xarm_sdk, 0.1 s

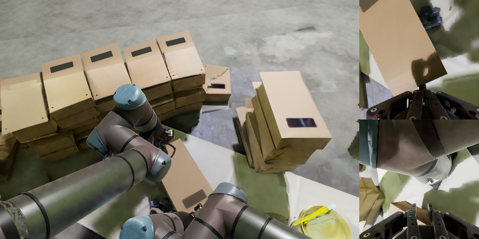R 107 -132 102, 18 -52 -84, -43 72 -54, 30. L 392 -63 110, 4 -24 -97, 19 96 -23, 1. Camera -46 -39 871, 57 -12 -81, -20 -98 0
right.set_servo_cartesian([106.6, -131.6, 102.4, -147.2, -5.4, -152.7])
right.set_gripper_position(287)
left.set_servo_cartesian([392.2, -62.9, 110.0, -166.7, 5.0, 170.1])
left.set_gripper_position(6)

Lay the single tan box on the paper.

right.set_servo_cartesian([103.7, -123.9, 104.3, -146.8, -5.7, -149.2])
right.set_gripper_position(290)
left.set_servo_cartesian([384.4, -39.2, 110.7, -166.6, 4.5, 173.5])
left.set_gripper_position(3)
